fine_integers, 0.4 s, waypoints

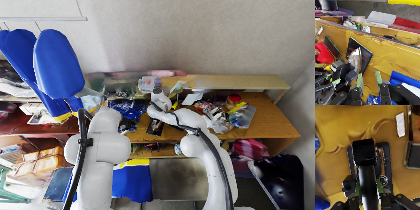R 760 48 121, 17 3 -99, -25 -97 -7, 32. L 610 220 153, 18 -59 -79, -23 75 -61, 29. Camera -50 11 1087, 70 2 -72, 2 -100 -1
76007,4824,12068,-30530,3964,-2487,3161,60997,21966,15293,-4297,28501,-9770,2921

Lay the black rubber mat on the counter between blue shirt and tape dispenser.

76051,4861,11858,-30519,3976,-2553,5487,60996,21969,15309,-4298,28517,-9778,2972
